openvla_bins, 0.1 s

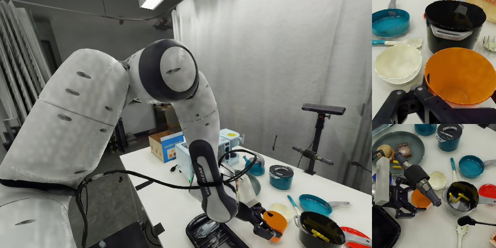R 328 373 547, 90 44 -1, -15 28 -95, 73. Camera 602, -8 -96 -28

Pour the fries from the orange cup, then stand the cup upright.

128 128 128 128 128 128 94
